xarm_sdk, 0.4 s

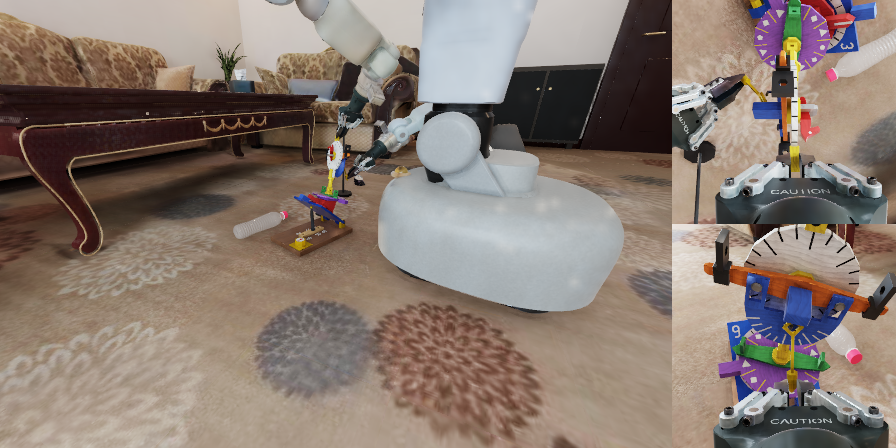R 389 -102 201, 38 75 -54, 89 -45 0, 11. L 417 -71 350, 60 -15 -78, 53 81 25, 10. Camera -126 840 474, 47 -78 -41, -86 -52 0
right.set_servo_cartesian([388.8, -102.1, 200.5, 179.9, -57.2, 63.2])
right.set_gripper_position(89)
left.set_servo_cartesian([417.1, -71.5, 350.4, 162.6, 34.8, 136.8])
left.set_gripper_position(82)

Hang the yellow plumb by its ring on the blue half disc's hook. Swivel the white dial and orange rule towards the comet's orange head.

right.set_servo_cartesian([389.9, -98.3, 198.7, 180.0, -57.0, 63.2])
right.set_gripper_position(0)
left.set_servo_cartesian([417.1, -71.3, 350.7, 162.7, 34.8, 136.8])
left.set_gripper_position(0)
